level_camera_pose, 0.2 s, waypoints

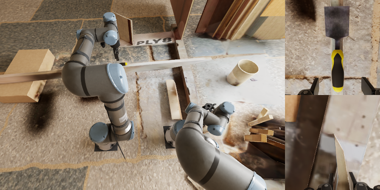R 470 967 296, 0 100 1, 95 0 31, 28. L -195 752 774, 0 100 0, -12 0 99, 69. Camera 1060, 0 87 49, 100 0 0
R618742324500600501595500531028 L451688444500600500488500599069

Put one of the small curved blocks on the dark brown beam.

R618732324500600501595500531062 L451688444500600500488500599070
